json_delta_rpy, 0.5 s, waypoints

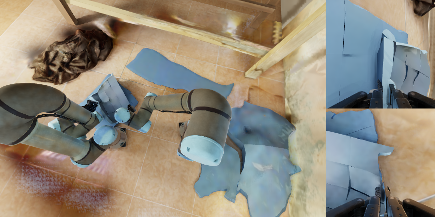R 135 206 75, 22 21 -95, -77 -56 -30, 9. L 269 396 61, 66 -48 -58, 48 -32 82, 12. Camera -113 -10 980, 30 -8 -95, -11 -99 5

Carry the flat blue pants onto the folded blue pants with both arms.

{"right": {"position": {"x": 0.0, "y": 1.0, "z": -2.3}, "rotation": {"roll": 0.0, "pitch": -0.6, "yaw": 0.6}, "grip": 0.00}, "left": {"position": {"x": 0.5, "y": 0.3, "z": 0.4}, "rotation": {"roll": 0.1, "pitch": -0.2, "yaw": 0.0}, "grip": 0.00}}
